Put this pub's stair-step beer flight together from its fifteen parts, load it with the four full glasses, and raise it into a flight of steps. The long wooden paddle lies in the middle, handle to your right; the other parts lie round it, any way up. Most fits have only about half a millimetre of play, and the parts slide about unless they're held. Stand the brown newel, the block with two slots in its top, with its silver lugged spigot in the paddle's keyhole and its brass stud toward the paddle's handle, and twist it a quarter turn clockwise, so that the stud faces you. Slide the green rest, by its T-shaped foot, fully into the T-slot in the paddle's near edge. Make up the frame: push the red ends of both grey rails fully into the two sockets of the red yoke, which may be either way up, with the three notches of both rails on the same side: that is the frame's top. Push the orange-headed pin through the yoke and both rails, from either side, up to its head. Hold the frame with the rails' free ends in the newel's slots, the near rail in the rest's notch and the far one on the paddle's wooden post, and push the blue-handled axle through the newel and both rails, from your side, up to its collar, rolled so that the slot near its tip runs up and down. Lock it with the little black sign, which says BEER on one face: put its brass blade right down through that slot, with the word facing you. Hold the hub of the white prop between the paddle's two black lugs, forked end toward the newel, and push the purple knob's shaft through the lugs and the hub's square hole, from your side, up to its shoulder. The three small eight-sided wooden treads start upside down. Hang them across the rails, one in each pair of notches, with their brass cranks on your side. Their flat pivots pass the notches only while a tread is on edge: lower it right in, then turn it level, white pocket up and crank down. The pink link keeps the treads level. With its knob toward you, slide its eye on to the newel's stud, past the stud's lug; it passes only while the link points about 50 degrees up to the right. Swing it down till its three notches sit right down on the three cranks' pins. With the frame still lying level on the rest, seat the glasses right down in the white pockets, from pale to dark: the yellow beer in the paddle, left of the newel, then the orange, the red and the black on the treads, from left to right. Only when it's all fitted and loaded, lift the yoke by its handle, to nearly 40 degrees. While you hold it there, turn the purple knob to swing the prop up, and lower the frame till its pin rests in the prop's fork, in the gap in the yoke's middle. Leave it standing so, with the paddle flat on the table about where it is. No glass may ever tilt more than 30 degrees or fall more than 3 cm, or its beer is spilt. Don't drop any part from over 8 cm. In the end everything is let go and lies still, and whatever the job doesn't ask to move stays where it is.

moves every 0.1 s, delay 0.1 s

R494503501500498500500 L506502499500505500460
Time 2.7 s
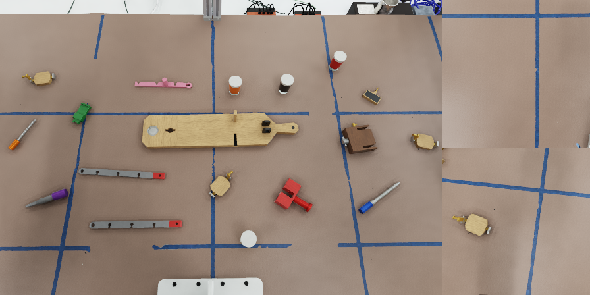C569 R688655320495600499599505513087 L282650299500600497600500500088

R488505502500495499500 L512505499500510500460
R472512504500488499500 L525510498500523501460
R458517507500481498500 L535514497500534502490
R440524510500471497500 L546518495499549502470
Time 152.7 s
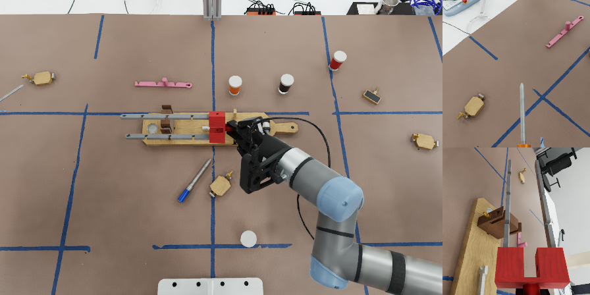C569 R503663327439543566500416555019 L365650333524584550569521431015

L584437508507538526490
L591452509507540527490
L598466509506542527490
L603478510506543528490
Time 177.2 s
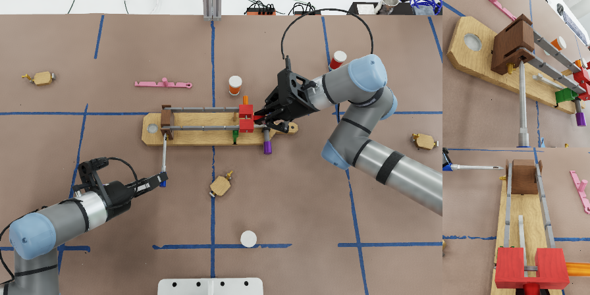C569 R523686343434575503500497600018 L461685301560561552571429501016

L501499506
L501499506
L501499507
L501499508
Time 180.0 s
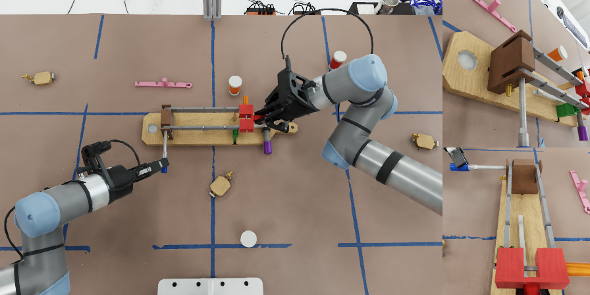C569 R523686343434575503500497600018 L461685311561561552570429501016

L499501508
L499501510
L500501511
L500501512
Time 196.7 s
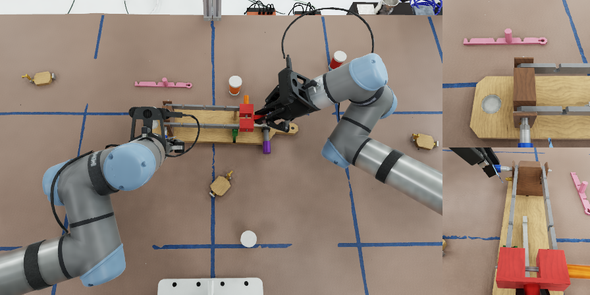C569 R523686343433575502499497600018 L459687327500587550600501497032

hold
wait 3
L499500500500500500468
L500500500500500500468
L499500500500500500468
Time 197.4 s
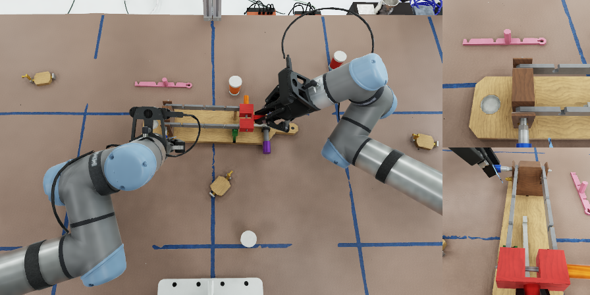C569 R523686343433575502499497600018 L460687327501586550600501497032

hold
L499500500500500500480
L499500500500500500484
L499500500500500500484
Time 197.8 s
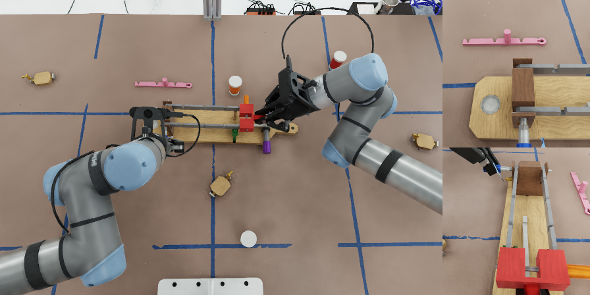C569 R523686343433575502499497600018 L460687327501586550600501497017

L500500500500500501484
hold
hold
hold
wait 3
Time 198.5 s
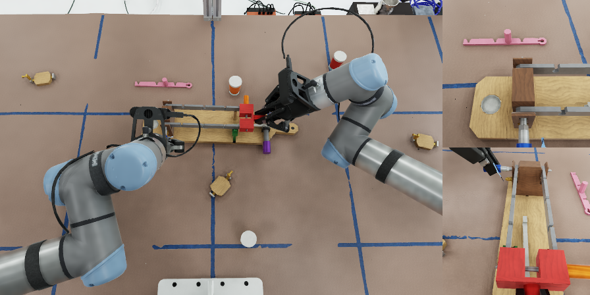C569 R523686343433575502499497600018 L460687327500586550600502497017

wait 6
L500500500500500497490
L500500500499500494490
L500500500499500489490
L500500501499500486490
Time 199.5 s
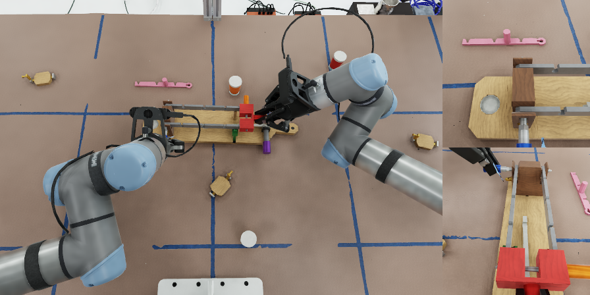C569 R523686343433575502499497600018 L460687327502586550600500497017

L500500501499500480490
L500499501499500476490
L500499501498500472490
L499499501498500470490
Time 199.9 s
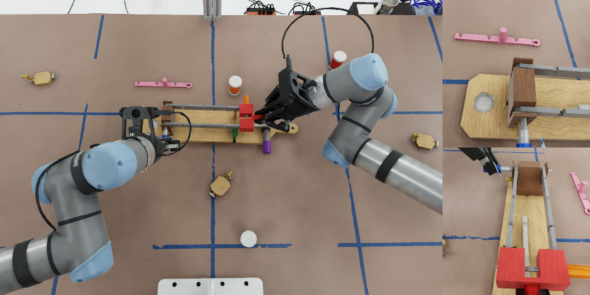C569 R523686343433575502499497600018 L460687327515586550599484497017

L499499501498500469490
L499499501498500469490
L499499501499500469490
L499499501499500469490
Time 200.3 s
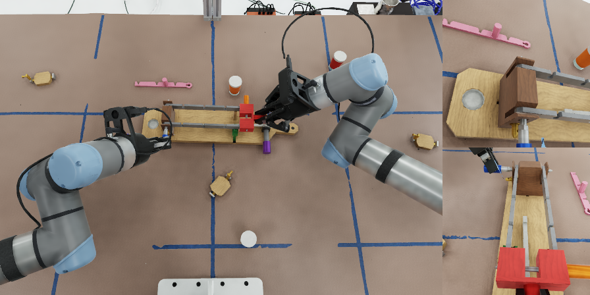C569 R523686343433575502499497600018 L461686327539578548590457497016

L499499501499500468490
L499499501499500468490
L499499501499500476490
L498499501499500484490
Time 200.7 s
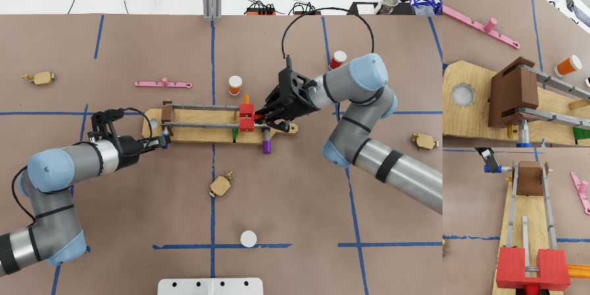C569 R523686343433575502499497600018 L461686327558566548576435497016

L498500501499500491490
L499500501499500496490
hold
hold
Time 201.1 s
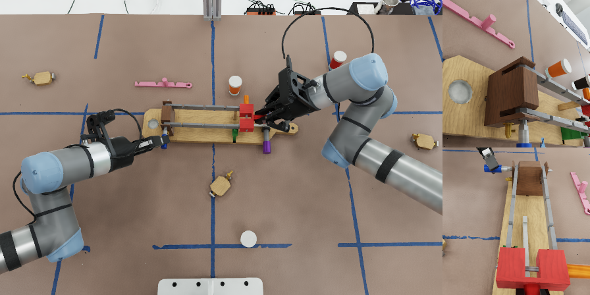C569 R523686343433575502499497600018 L461686327563561548571429498016

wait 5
L500500501
L500499501
hold
L500499502
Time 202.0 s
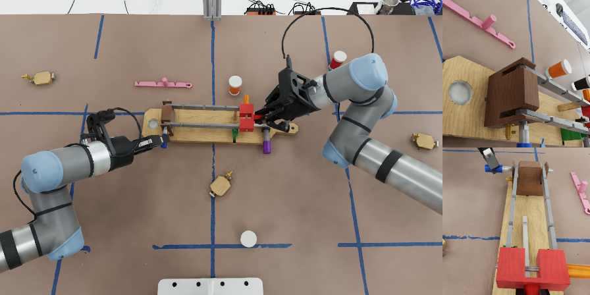C569 R523686343433575502499497600018 L461686328563562547571429498016

L500499502
L500499503
L500499503
L500499503
L500499503
L501499504
L501499503
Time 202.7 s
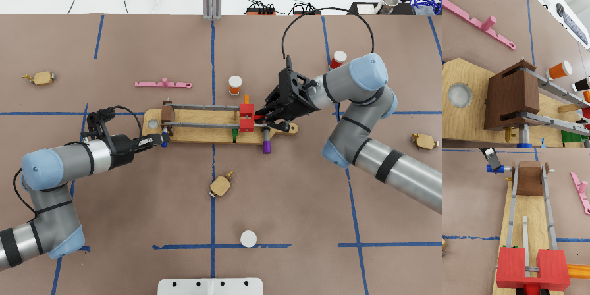C569 R523686343433575502499497600018 L461686329563562547571429498016

L501499503
L501499503
L500499503
L501499503
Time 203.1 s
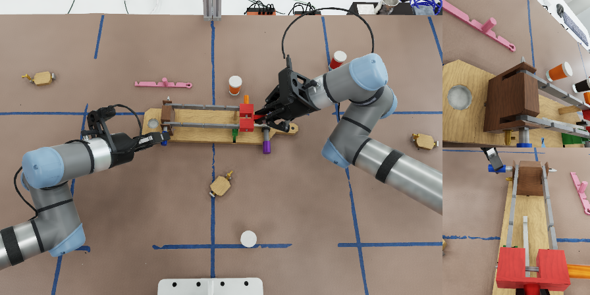C569 R523686343433575502499497600018 L461686330563562547571429498016

L501499503
L501499502
hold
hold
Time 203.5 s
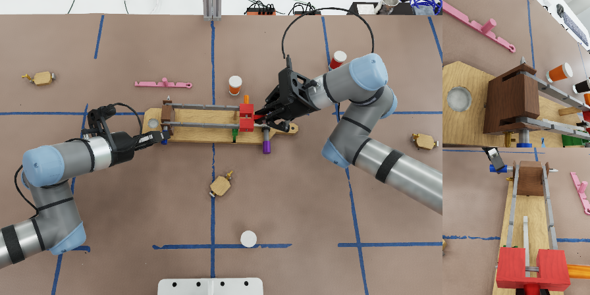C569 R523686343433575502499497600018 L461686330563562547571429498016

hold
hold
R500500500500500500540 L500499500501500499540
R500500500500500500540 L500499500501500499540
R500500500500500500540 L500499500501500499540
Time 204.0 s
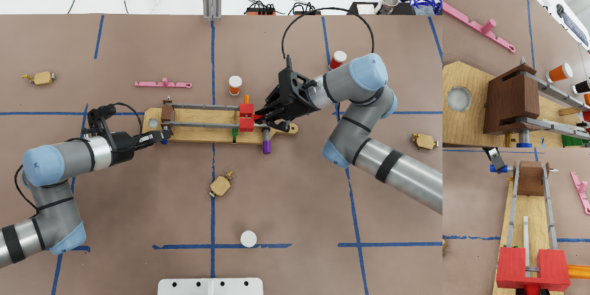C569 R523686343433575502499497600018 L461686330563562547571429498016

R500500500500500500540 L500499500500500500540
R500500500500500500540 L501500499500500500540
R500500500500500500540 L501500498500500500540
R500500500500500500529 L501501498500500500533
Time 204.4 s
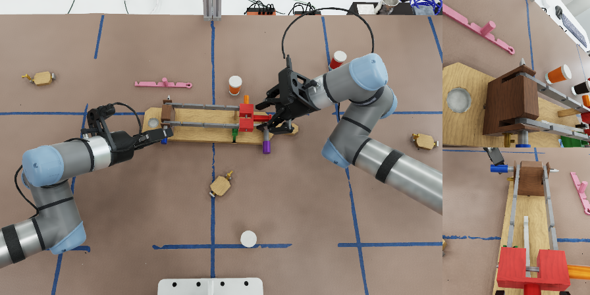C569 R523686343433575502499497600058 L461686331563561548570429498056

R500500500500500500529 L501500498500500500532
R500500500500500500519 L500501499500500500527
R500500500500500500505 L500500500500500500514
hold
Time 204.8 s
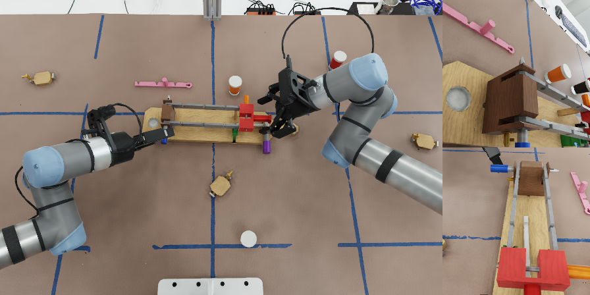C569 R523686343433575502499497600087 L461686330563561548570429498086

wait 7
R501500500 L499499500
R502499500 L499499499
R506493499 L495495496
R511488499 L490491493
R517483500 L486487489
R522479500 L484484487
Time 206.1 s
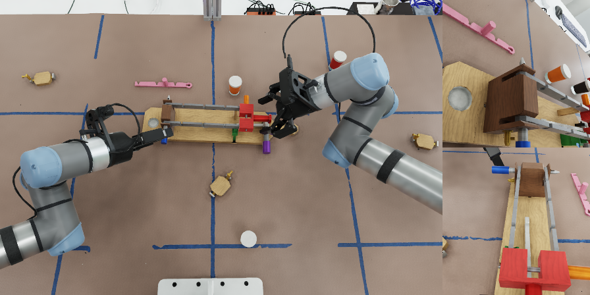C569 R524685343433575502499497600087 L460685330563561548570429498088

R530482499499504499500 L482486490499498500500
R536485497498507498500 L481488494497497499500
R551494494496517496500 L472494504493489496500
R564501491494526494500 L463499513489482494500
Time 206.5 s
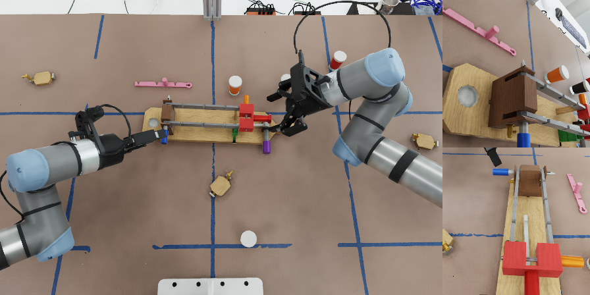C569 R530680342434575503502498600087 L455682328563561548570429499088

R580508488492539491500 L448504524482470489500
R593512486491548490500 L436507533477460485500
R601515482492556489500 L427509538473451480500
R607515481493560489500 L422509541471444477500
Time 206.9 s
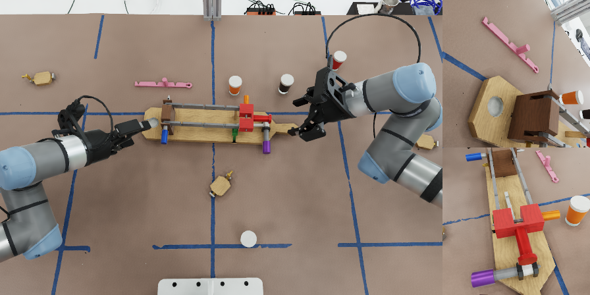C569 R551682340443580518535503594087 L442683333555564554559425528088

R610515481497562490500 L419510542471440474500
R612515480500562491500 L418510543472437472500
R612515480505561493500 L418510543475435469500
R613514480509559494500 L418510543477434468500
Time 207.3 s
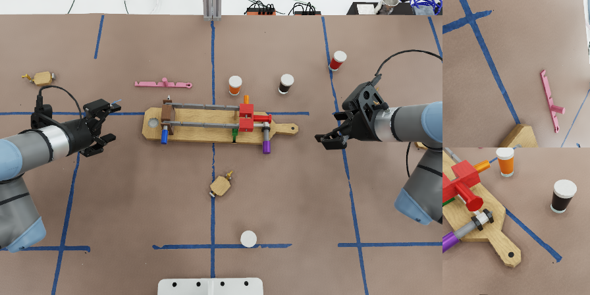C569 R573686336463585537573502569087 L425685342542567561525427563088

R613513480513555496500 L417510543480433467500
R613513480517552497500 L417511543483433466500
R612512480522548499500 L417511543487433464500
R612512480526545500500 L417511542490433464500
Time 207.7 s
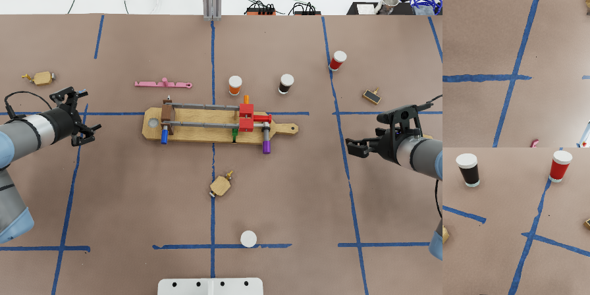C569 R603691331492581559597493522087 L403687354522570568459443571088

R611512480528539502500 L417511542493433463500
R611511480530534503500 L417510542496433462500
R604511481528527504500 L417510543499435462500
R596510482525521504500 L417510543502437463500
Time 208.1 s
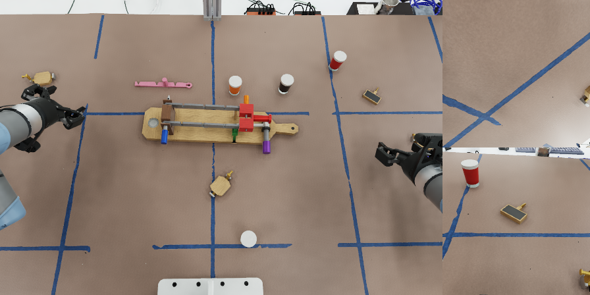C569 R627694327511567573599493491087 L385690363506570571417463543088

R577507486519514503500 L421510541504444467500
R561506489514509502500 L425509539505451472500
R541503492509505501500 L439507532504463479500
R526502495505502501500 L451506526503473485500
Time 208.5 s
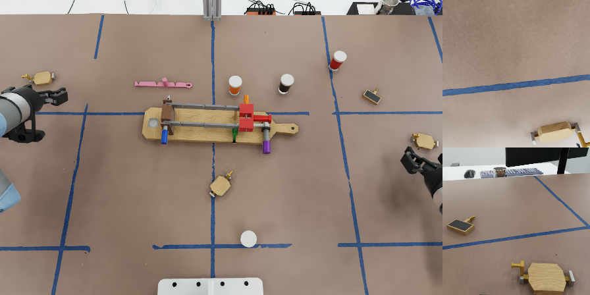C569 R646696324520555581597499477087 L366692373491569572401489497088

R515501497503501500500 L467504517502483490500
R509500499 L480503510501491494500
R505500499 L490501505501495497500
R504499500 L496500502
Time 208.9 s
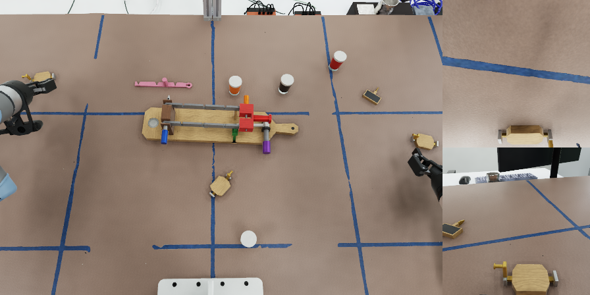C569 R650696323521552583597500475087 L357693378485568571402499480088

R503499500
hold
hold
hold
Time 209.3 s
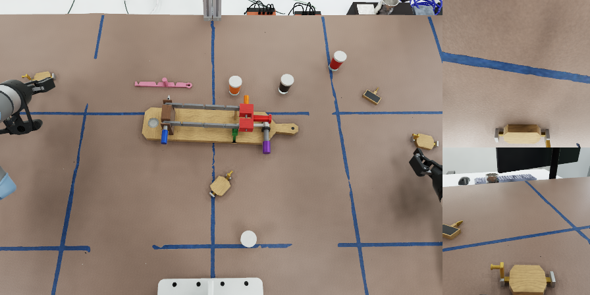C569 R651696323521551583597500475087 L356693378484568572402500478088

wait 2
R501504506 L499506505
R502508513 L498511511
R504515523 L497519520
R505520532 L495526528
R505521534 L494527530
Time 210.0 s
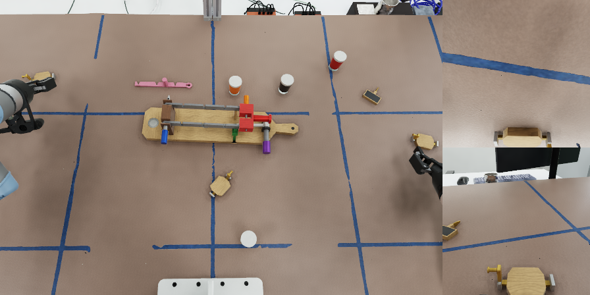C569 R652698325522551583597500475087 L355696380484568572402500478088

R506521533 L495526529
R504516526 L496520523
R503512520 L497515517
R501508513 L498509511
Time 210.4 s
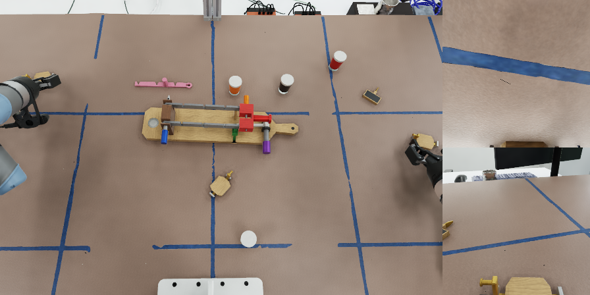C569 R654702333522551583597500475087 L354702387484568572402500478088

R499505507 L498505507
R498503504 L499502504
R498502502 L499501502
R498501501
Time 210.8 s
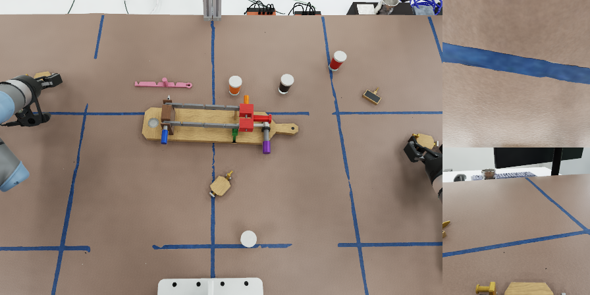C569 R655704335522551583597500475087 L354704389484568572402500478088

R498501501
R498501501
R498500501
hold
hold
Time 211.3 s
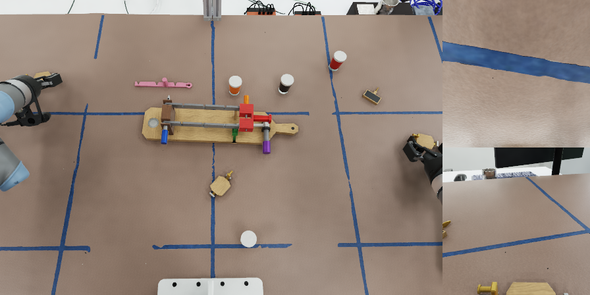C569 R654704335521552583597500475087 L353704389484568572402500478088

hold
hold
R500500499500500500460 L500500500500501500460
R500500499500500500460 L500500500500501500460
R500500499500500500460 L500500500500501500460
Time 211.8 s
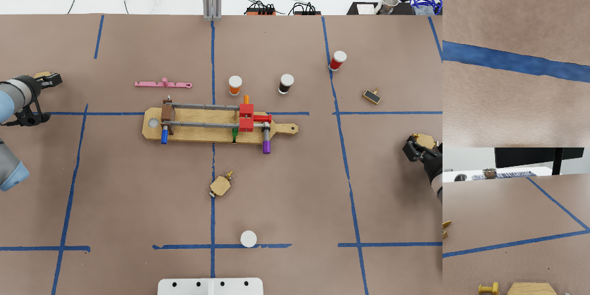C569 R654704336521552583597500475087 L354704389485568572402500479088

hold
R501500499500500500460 L500500500500500500460
R501500499500500500460 L500500500500500500460
R502500500500500500460 L500500500500500500460
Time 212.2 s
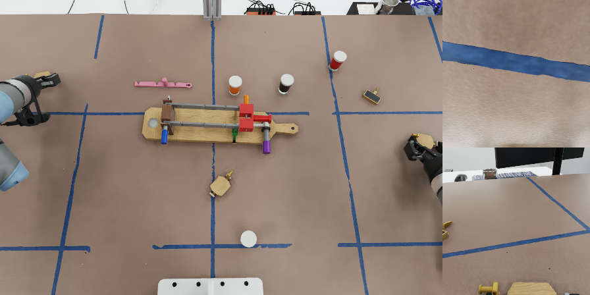C569 R654704336521552583597500475075 L354704389485568572402500479075

R501500500
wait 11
R500496500
R500492500
R496480500499499498490
R492468500498499497490
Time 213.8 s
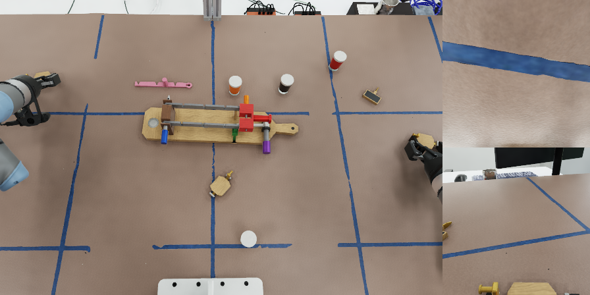C569 R654703336521552583597500475075 L354704389485568572402500479075

R481453501494497493490
R471441502491495489490
R455434503486491482490
R442431504482488477490
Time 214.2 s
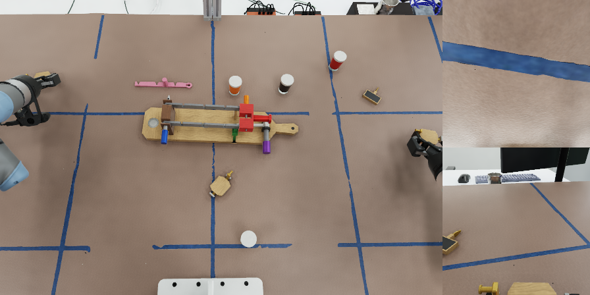C569 R649692336522554581597492478075 L354704389485568572402500479075

R427436504477485472490
R417442505474482469490
R408453505472481468490
R402462506470480468490
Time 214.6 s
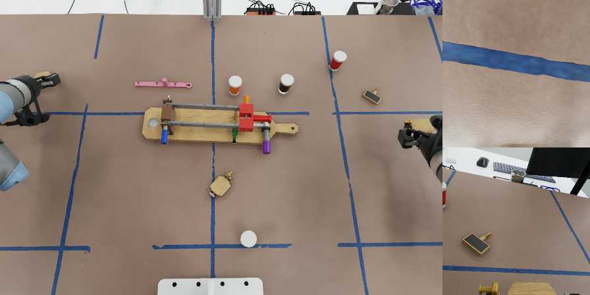C569 R634679337526562574595470492075 L354704389485568572402500479075

R398472506470479470490
R395480506469479471490
R393486506469479473490
R392491506469479475490
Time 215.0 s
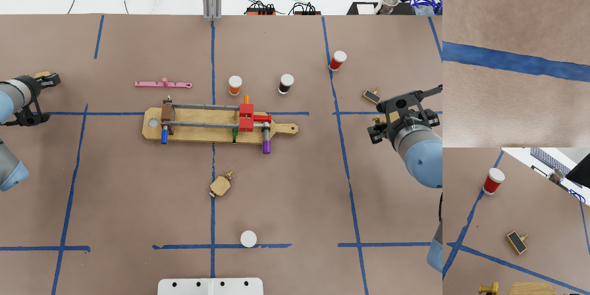C569 R610672339532571562583447518075 L354704389485568572402500479075

R391494506469479477490
R391496507469479478490
R391497507469479480490
R390497507469479481490
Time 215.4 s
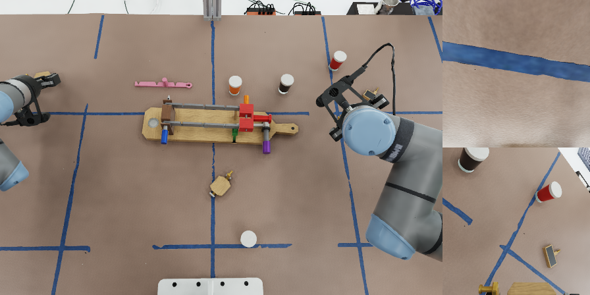C569 R584671340538578549566440546075 L354704389485568572402500479075

R390497507468478482490
R389497506468478484490
R389499506466478485490
R389500506465477486490
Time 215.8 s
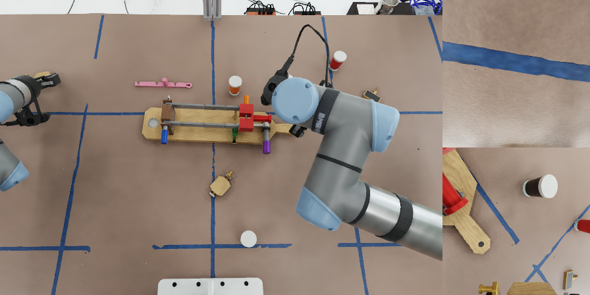C569 R554671342544584533543448574075 L354704389485568572402500479075

R389502507463477488490
R389503507462476490490
R392505506462477492490
R395507506463477494490
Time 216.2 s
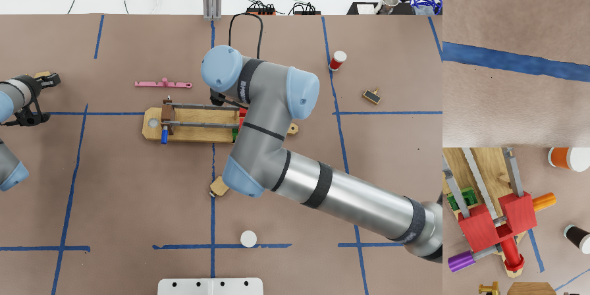C569 R531673343548586518525467591075 L354704389485568572402500479075

R409510505469481495490
R421512505474484497490
R443512503482489498490
R461513502489493499490
